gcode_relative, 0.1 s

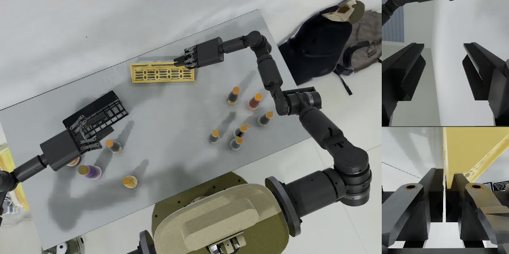R 633 -131 55, 27 78 -56, -93 36 5, 2. L 423 189 377, 16 -99 1, 98 16 -14, 38. Camera 121 34 1503, 17 -7 -98, -39 -92 0

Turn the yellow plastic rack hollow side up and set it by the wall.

T1 G91 G1 X0.0 Y0.0 Z0.0 A0.0 B0.0 C0.0 S39.8
T2 G91 G1 X0.0 Y0.0 Z0.0 A0.0 B0.0 C0.0 S39.7
